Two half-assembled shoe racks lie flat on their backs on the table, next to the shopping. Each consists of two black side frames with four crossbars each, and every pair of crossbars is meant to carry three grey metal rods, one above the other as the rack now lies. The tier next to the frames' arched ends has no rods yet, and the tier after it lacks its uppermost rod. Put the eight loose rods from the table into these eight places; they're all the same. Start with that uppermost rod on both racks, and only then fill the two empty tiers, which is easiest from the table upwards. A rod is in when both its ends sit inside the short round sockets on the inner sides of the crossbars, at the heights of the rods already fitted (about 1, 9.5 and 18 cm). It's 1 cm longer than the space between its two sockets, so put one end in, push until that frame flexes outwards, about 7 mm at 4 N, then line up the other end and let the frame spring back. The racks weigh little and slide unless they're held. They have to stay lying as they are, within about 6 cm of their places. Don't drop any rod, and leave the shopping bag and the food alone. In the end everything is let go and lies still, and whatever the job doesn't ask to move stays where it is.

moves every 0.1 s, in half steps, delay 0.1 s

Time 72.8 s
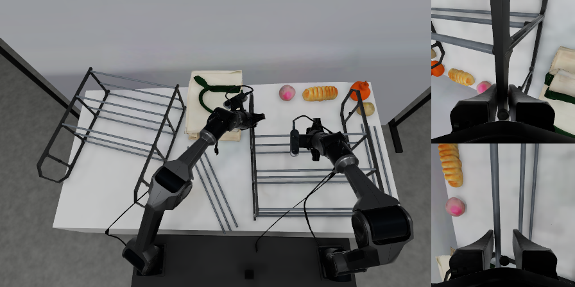C567 R570730347501587549499549413025 L521731364545582536412548502013

R507464483
R538458475494516506500
R568458471488530509500
R616460472483550518500
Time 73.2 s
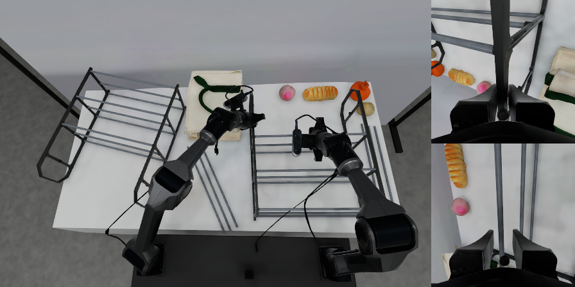C567 R574724344502588548494548413025 L521731364545582536412548502013

R646460475481566526500
R666464474484574530500
R672464473486576531500
R675476472486576529500
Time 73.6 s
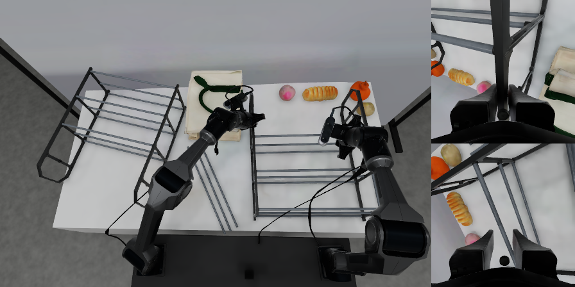C567 R601716341508591540455539420025 L521731364545582536412548502013

R675488472488576530500
R664518471486572534500
R652542471485570535500
R632584471482564538500
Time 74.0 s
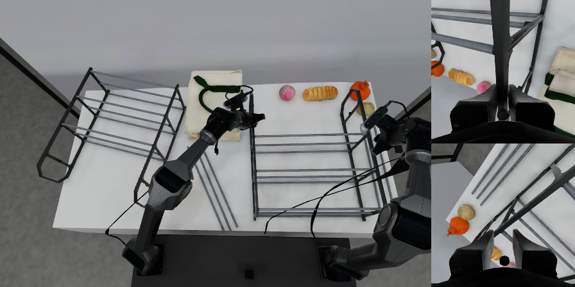C567 R629716337509595530421525444025 L521731364545582536412548502013

R616616472478562540500
R594644474477558538500
R580658475478556536500
R543650480478550527500
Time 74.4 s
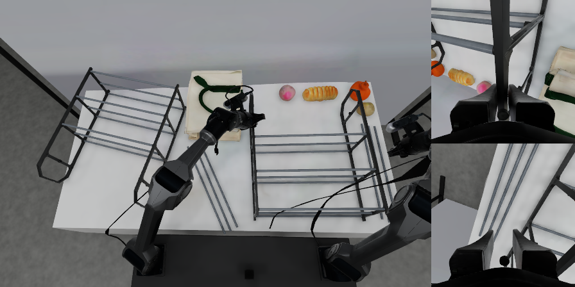C567 R647738332498599516404503472025 L521731364545582536412548502013

R518638487481546519500
R480616496481538510500
R453604499480530503500
R448582499484518500500
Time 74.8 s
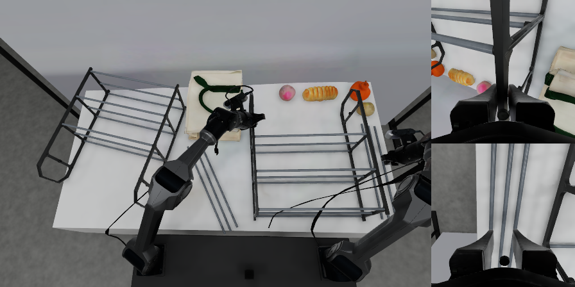C567 R647756330493600507400494494025 L521731364545582536412548502013

R457564499487510500500
R479538497493504501500
R493520496
R497510496
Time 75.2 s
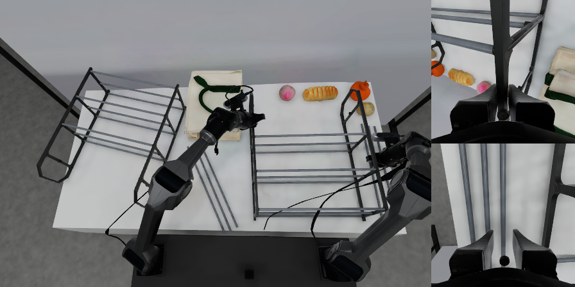C567 R641764330494600501400494501025 L521731364545582536412548502013

R499508497
R497508496
R497508496
R499508497
R499506497
